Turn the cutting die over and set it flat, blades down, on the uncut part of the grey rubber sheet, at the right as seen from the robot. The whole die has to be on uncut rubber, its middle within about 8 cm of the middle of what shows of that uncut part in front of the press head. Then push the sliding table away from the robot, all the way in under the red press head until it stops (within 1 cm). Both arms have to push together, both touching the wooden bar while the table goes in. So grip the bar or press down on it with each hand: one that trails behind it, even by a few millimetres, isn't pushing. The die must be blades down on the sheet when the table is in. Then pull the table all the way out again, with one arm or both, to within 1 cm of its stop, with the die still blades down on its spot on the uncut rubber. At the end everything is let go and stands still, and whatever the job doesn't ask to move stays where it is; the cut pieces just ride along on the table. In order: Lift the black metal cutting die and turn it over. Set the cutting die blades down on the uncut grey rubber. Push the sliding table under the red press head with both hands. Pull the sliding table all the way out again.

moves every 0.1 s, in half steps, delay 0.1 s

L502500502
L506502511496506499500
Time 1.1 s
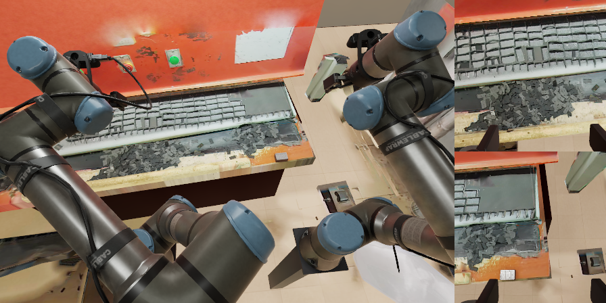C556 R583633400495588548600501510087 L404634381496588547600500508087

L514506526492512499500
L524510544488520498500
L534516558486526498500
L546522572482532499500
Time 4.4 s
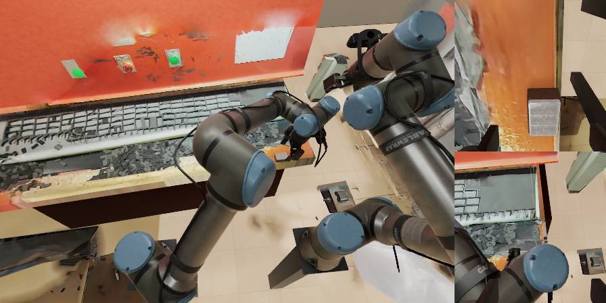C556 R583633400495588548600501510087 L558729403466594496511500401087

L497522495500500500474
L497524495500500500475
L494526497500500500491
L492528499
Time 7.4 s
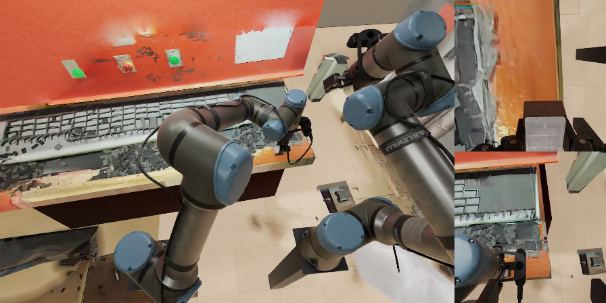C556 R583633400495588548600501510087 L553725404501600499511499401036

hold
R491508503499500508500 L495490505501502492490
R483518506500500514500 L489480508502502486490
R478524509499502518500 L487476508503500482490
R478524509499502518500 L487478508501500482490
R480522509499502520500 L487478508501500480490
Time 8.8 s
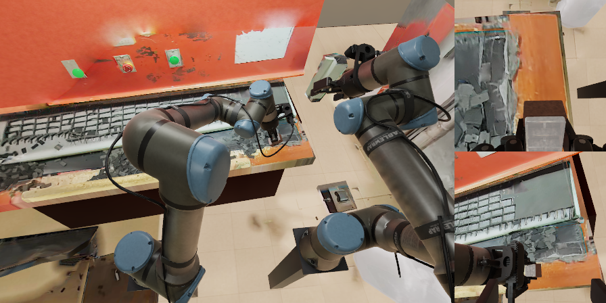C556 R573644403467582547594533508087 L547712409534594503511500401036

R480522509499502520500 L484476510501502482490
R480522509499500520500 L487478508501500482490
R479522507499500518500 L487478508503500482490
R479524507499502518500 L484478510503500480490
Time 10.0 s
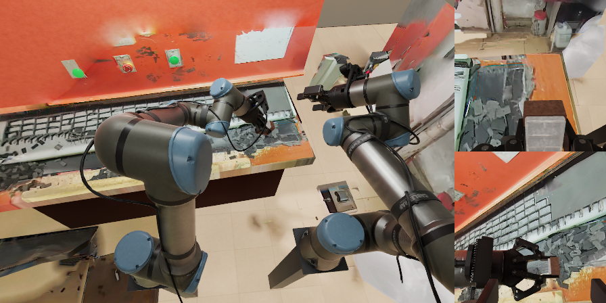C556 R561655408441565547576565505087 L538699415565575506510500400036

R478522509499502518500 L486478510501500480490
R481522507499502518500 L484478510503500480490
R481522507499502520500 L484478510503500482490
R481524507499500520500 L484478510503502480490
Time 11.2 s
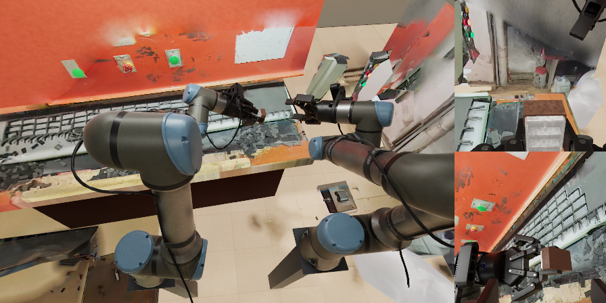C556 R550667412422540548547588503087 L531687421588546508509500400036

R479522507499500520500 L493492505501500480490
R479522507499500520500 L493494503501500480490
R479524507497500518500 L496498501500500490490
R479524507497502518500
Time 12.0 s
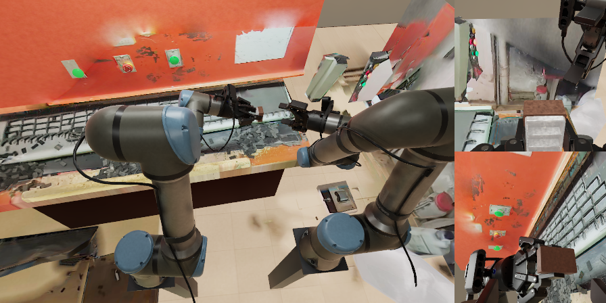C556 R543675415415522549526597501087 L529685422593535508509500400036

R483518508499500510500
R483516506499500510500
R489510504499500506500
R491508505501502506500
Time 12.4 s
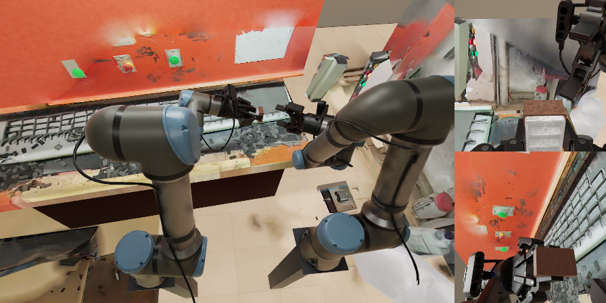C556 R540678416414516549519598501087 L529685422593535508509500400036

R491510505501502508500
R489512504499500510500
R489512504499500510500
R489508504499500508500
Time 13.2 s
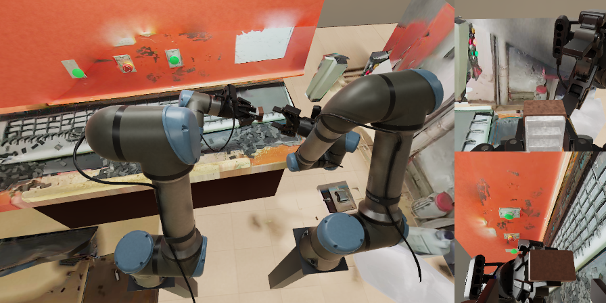C556 R537681417413508549510600501087 L529685422593535508509500400036

R495504503
R493506503499500506500
R493506503
R496506501499500506500
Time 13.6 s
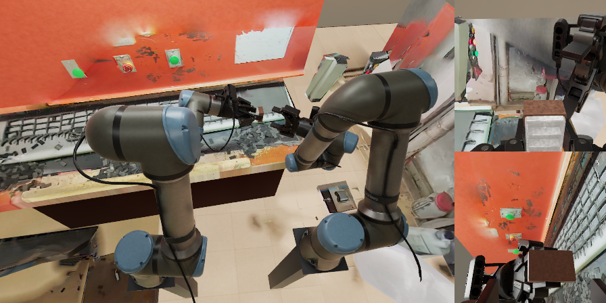C556 R536682418413506549507600500087 L529685422593535508509500400036

R496504501
R496504501499500504500
R495504503499500504500
R495506503
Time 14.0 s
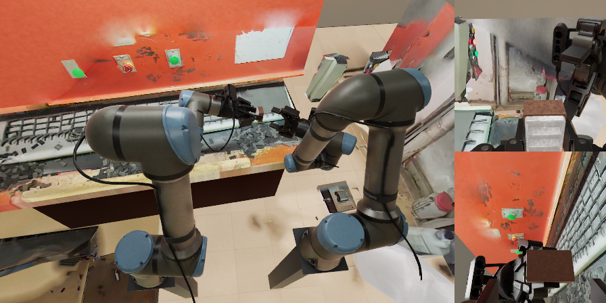C556 R536683418413504549505600500087 L529685422593535508509500400036

R495504503499502504500
R494504501
R496504501499500504500
R496506501
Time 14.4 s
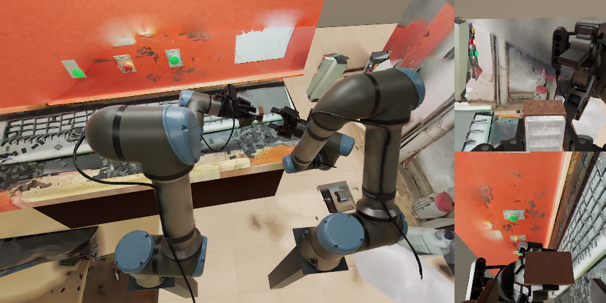C556 R535683418414502550502600500087 L529685422593535508509500400036

R496506501499500504500
R496504501
R498502502
hold
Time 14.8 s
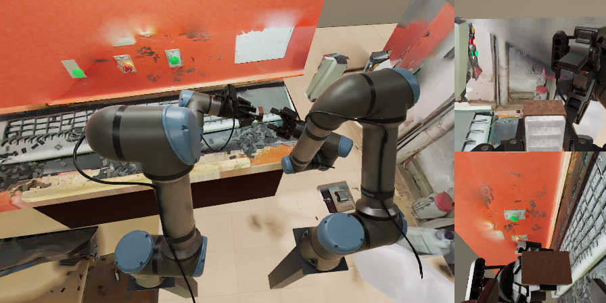C556 R534684418414501550501600499087 L529685422593535508509500400036

hold
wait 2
R489504506500500502486
R480506513500500502486
R475508517500500502487
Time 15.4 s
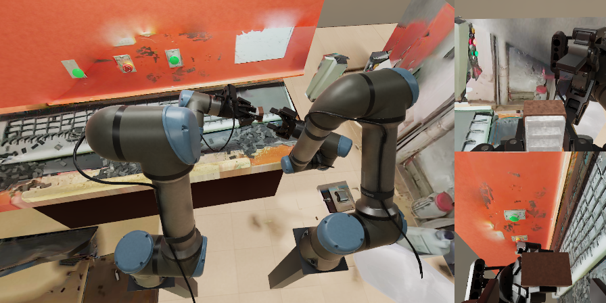C556 R533684419414500550500600499080 L529685422593535508509500400036

R476504515
R476504515
R476502513
R482502511
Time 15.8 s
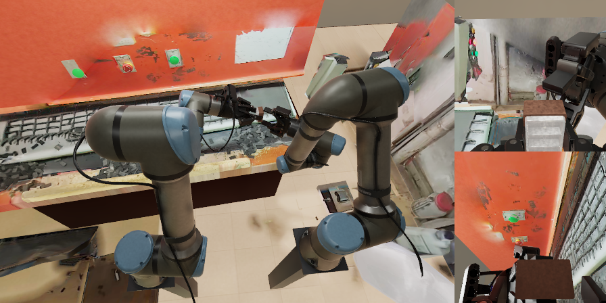C556 R529685422414500550499600499073 L529685422593535508509500400036

R485500508
R487500508
R491500505500498500460
R495500503500498500460
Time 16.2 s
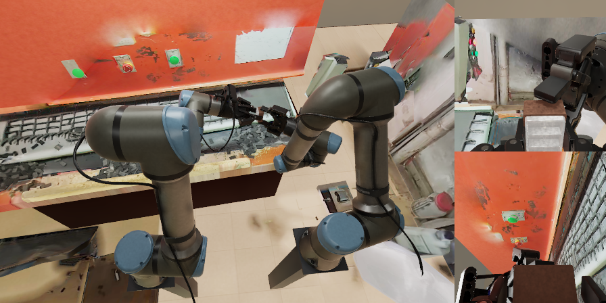C556 R526685424414500550499600499073 L529685422593535508509500400036

R498502500500500500460
R500502500500500500460
R500500500500500500460
R500500500500500500460
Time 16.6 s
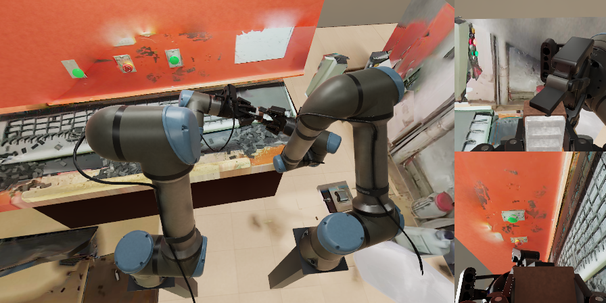C556 R526685424413500550499600499055 L529685422593535508509500400036

L500500500500500500526
L500500500500500500526
L500500500500500500526
L500500500500500500519
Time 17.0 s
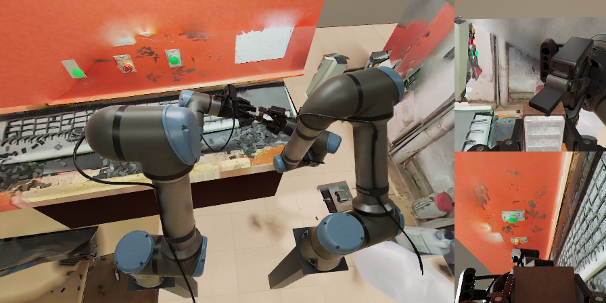C556 R526685424413500550499600499055 L529685422593535508509500400049

R508494499501500482490 L490496499500500516506
R516490500503500466490 L482490497497500534500
R524482500505500454490 L476484498497500546500
R524484502507500455490 L476484498497500546500
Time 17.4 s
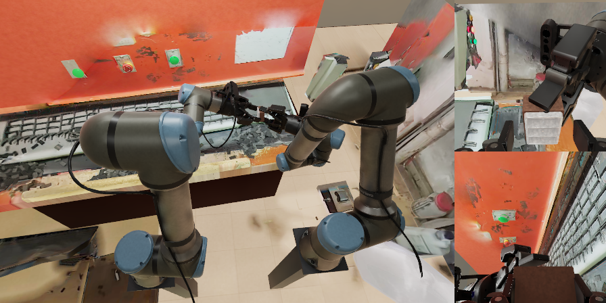C556 R528685424414512550513599500055 L527684422588547508509499400062

R526482502505500454490 L474486498497500544500
R526484502505500454490 L474484498497500546500
R516488500502500472490 L484490500498500528500
R506494499504500488490 L494494499500500512500
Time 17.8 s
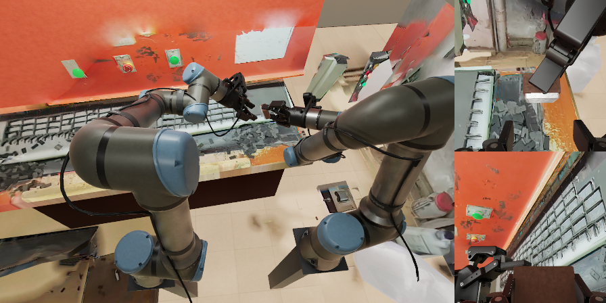C556 R532682424421534550541591502055 L523682421571570506509500400062

hold
hold
L482508499499500504500
L437534499502496514500
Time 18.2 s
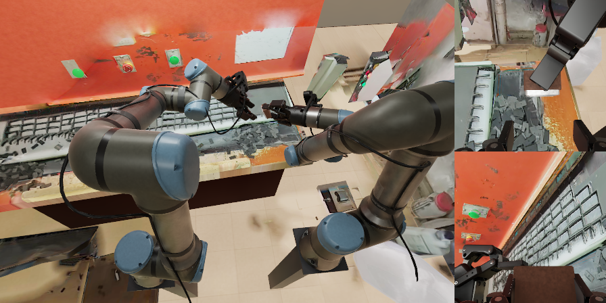C556 R532682424422535551543590503055 L522682421570571506509500400062

L376568492504492527500
L317600479506488541500
L274616456504488551500
L250624426502490557500
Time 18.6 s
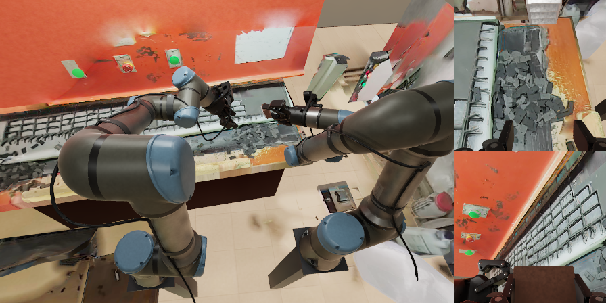C556 R532682424422535551543590503055 L498695419554583511514504401062

L246620397495492558500
L258610375489494557500
L286592363484496554500
L324572366481498546500
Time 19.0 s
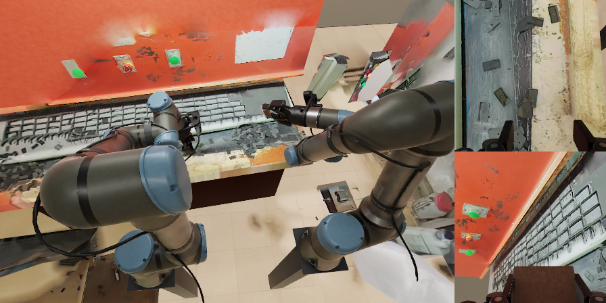C556 R532682424422535551543590503055 L453717399520598509516506402062

L371552388483498534500
L422530426489498521500
L467512467497500508500
L491502493
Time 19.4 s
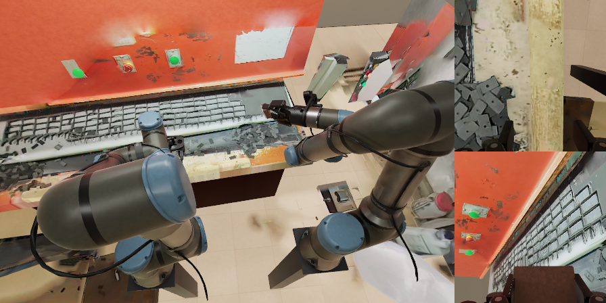C556 R532682424422535551543590503055 L431726381500600500517500401062

hold
hold
hold
R500506512501500496490
R501522545502504486490
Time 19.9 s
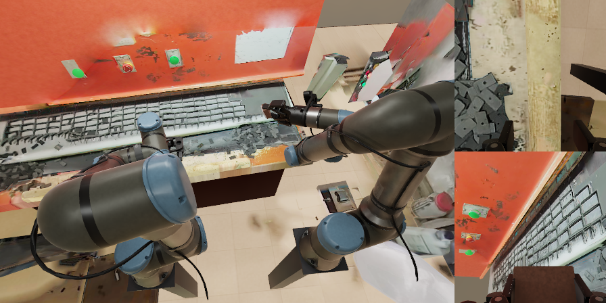C556 R533682424422536551543590503055 L431726380500600500516500401062

R503544591506508473490
R505568630508510457490
R509586653511508443490
R517598660510506433490
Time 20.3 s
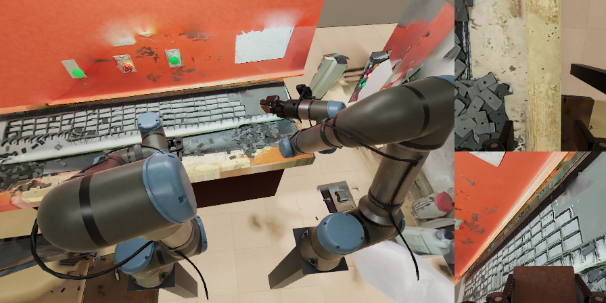C556 R533691442433548556560580504055 L430726380500600500517500401062

R523602657509502425490
R529598644508496420490
R532588626504490420490
R533574606501486423490
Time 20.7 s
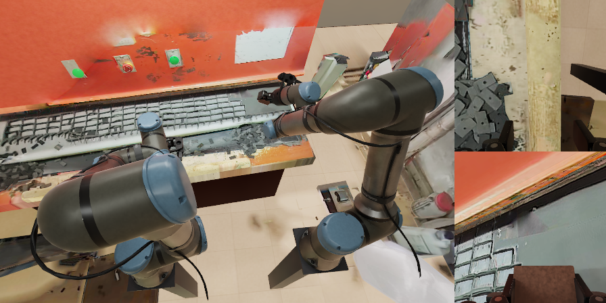C556 R538710470462571559590542507055 L430726380500600500517500401062

R530556583498486433490
R523538560498488447490
R515520537499492467490
R506508515500496486490
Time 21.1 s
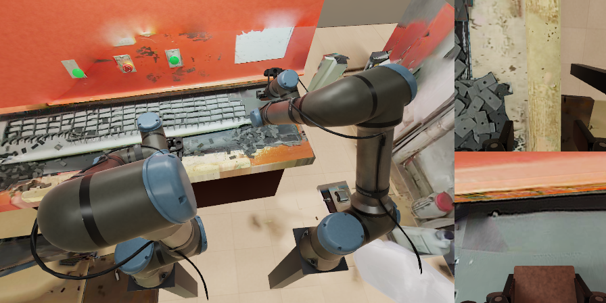C556 R543720484488582557599503515055 L430726380500600500517500401062

R501500504
hold
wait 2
R500510502
R498520502
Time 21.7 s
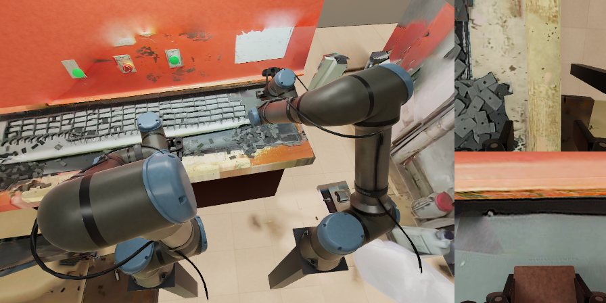C556 R543721485491582557599500516055 L430726380500600500517500401062

R498518502
R500512500
R502510500
R502510500498500500515
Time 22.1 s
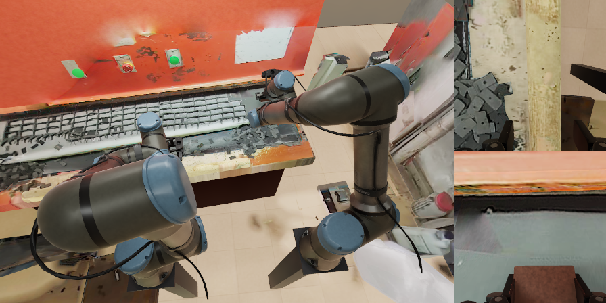C556 R543723485491582557599500516055 L430726380500600500517500401062

R500506500498500500515
R500502500500500500515
R502500500500500500509
R502490500
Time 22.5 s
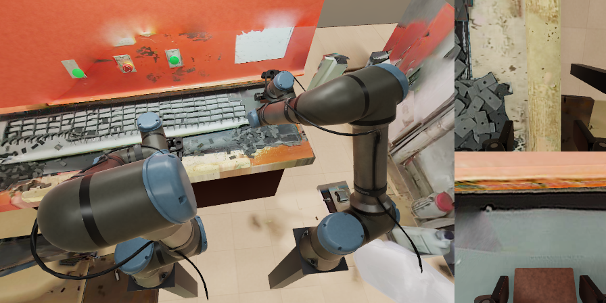C556 R543724485491582556599500517070 L430726380500600500517500401062

R502482498
R502468502500494498500
R500466502499486496500
R500466502493472491500
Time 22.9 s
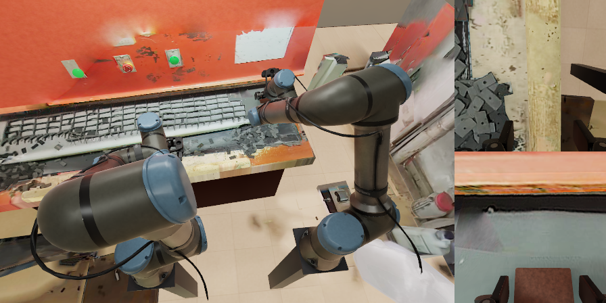C556 R543721485490583555598499519070 L430726380500600500517500401062

R500466500492464489500
R502466500490458486500
R500466500490458486500
R502476502493474491500
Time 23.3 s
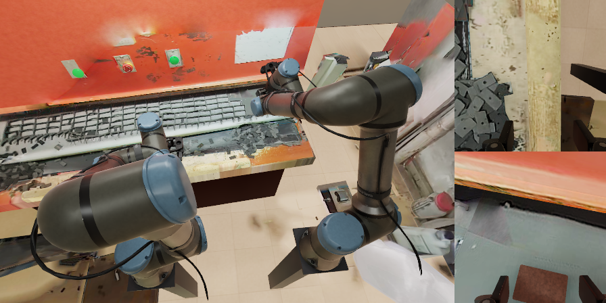C556 R543716485485587547591493541070 L430726380500600500517500401062

R502486502499490496500
R502496502
R500496500
R500496500
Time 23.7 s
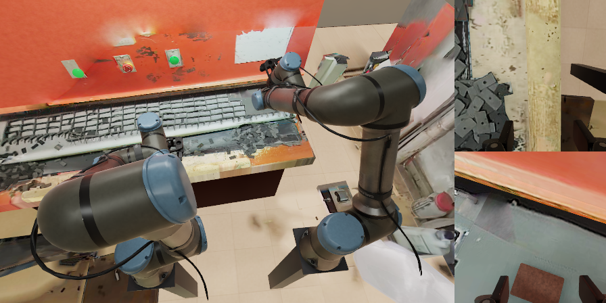C556 R543714485484588544587491548070 L430726380500600500517500401062

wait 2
R478500483498492498500
R423510434491472491500
R353524359483444481500
R308534283476420472500
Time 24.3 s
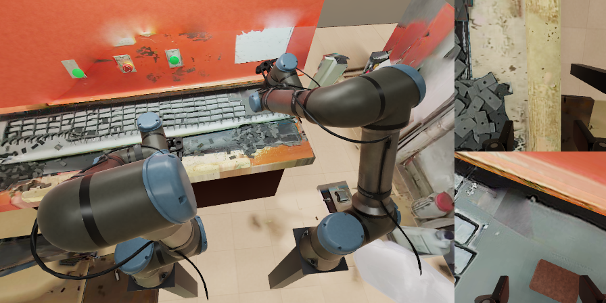C556 R535715478483590540581490558070 L430726380500600500517500401062

R372524343485444480500
R382526315483434477500
R393532270480420471500
R407524298481430475500
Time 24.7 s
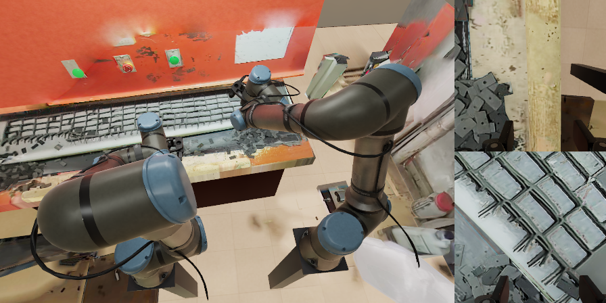C556 R508720443484597521547489588070 L430726380500600500517500401062

R443520312485434478500
R466522309483432477500
R469524277482420473500
R492514363489450482500
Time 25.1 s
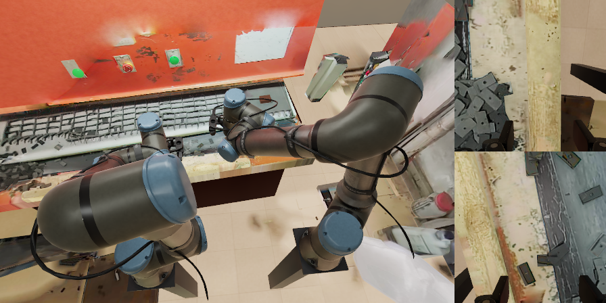C556 R496725403495600504499496600070 L430726380500600500517500401062

R499508441495478491500
R502502486
hold
hold
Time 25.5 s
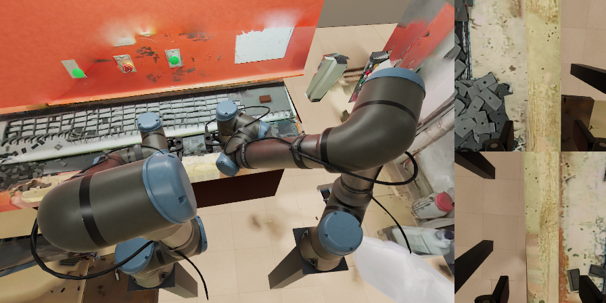C556 R496726391500600500483500599070 L430726380500600500517500401062

hold
R500512502500500500482 L500512500500500500490
R500524502500500500482 L500524500500500500490
R502534502500500500484 L502534500498500500490
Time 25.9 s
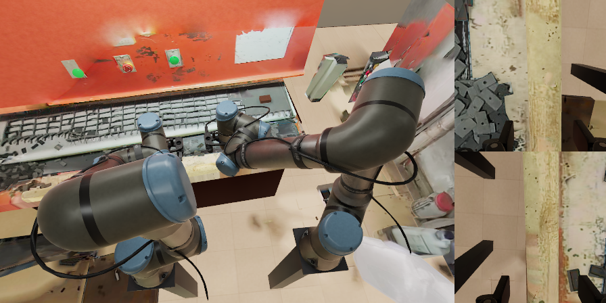C556 R496727391500600500483500599061 L430727380500600501517501401057

R504524501 L502522500
R502524500 L502522500
R502526500 L500524498
R502528500 L500526498
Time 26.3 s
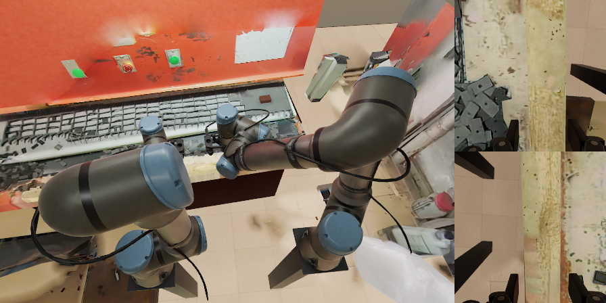C556 R496731392500600500483500599052 L430732381500600500517500401052

R502522500 L500518498
R502512500500500500487 L500510500500500500487
R502508498500500500487 L500506500500500500487
R502502498500500500488 L500502500500500500488
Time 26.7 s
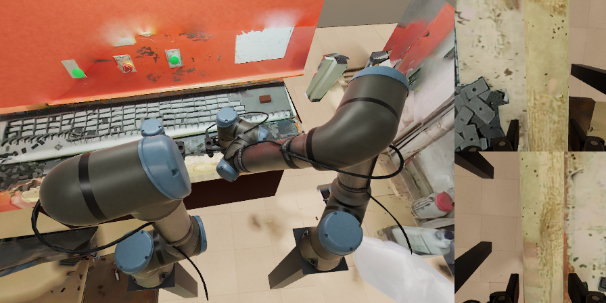C556 R496735392500600500483500599045 L431735380500600500517500401045

hold
R502502502
L500500502
R499500504 L499500504
R499500504 L499500504
R499500506 L499500506
R499502506 L499498508
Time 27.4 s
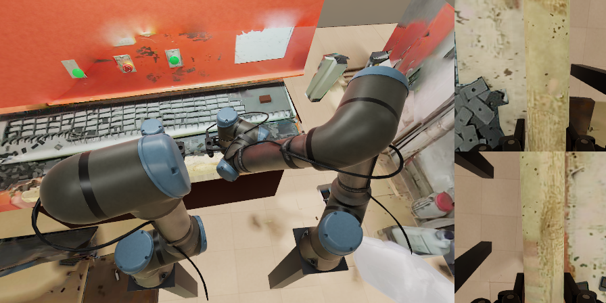C556 R496735392500600500483500599039 L430735380500600500517500401039

R499502508 L499498510
R499500508 L499498510
R499500510 L498498512
R498500512 L498498512
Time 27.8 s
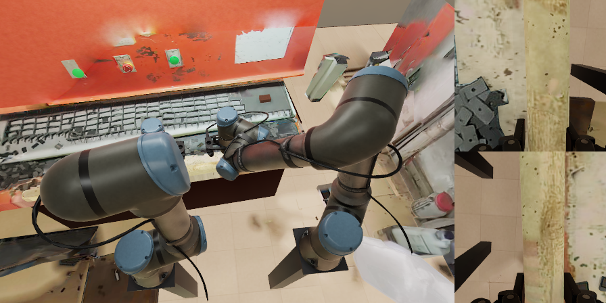C556 R496735393500600500483500599039 L430735382500600499517499401039

R498502514 L498498516
R498502516 L497498518
R497502520 L497498520
R497500520 L497498520
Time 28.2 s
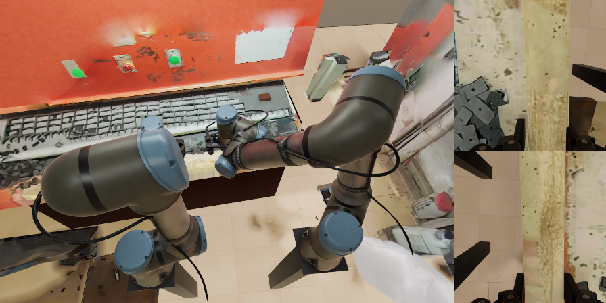C556 R495735395500600500483500599039 L430735384500600500517499401039

R497500522 L496498524
R496500524 L496498526
R496502528 L496498528
R496502528 L496498528
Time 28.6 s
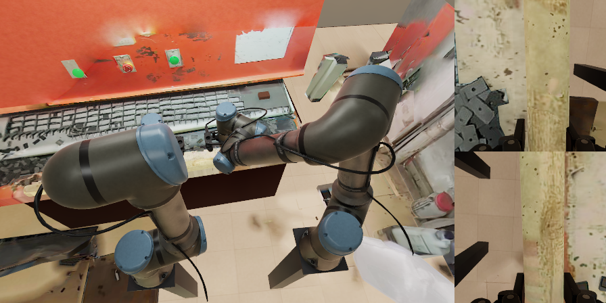C556 R495735399500600500483500599040 L429735388500600500517499401039

R496502528 L496498528
R496500526 L496500528
R496500526 L496500528
R496502528 L496500528
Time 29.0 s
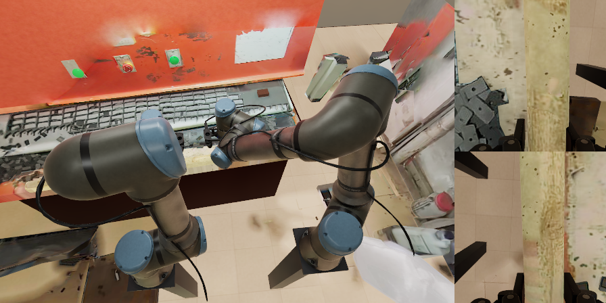C556 R494735404500600500483500599039 L428735392500600500517500401039

R496502528 L498498528
R496502528 L498498528
R496500526 L496498528
R496502528 L496498528
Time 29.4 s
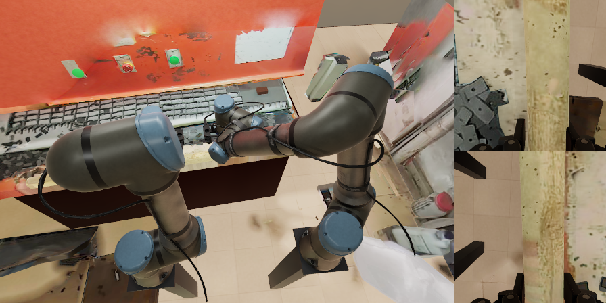C556 R493735408500600500483500599040 L428735397500600500517500401039

R496502528 L496498528
R496502528 L496498528
R496502526 L496500528
R496502526 L496500528
